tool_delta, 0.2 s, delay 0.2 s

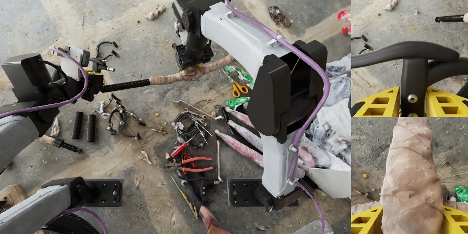R 54 547 335, -4 100 8, 94 1 33, 46. L -239 489 264, 36 60 71, 92 -11 -38, 21. Camera 799, 0 97 26, 100 0 0

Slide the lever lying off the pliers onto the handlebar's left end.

R500501500499501500454 L494507495500499495479
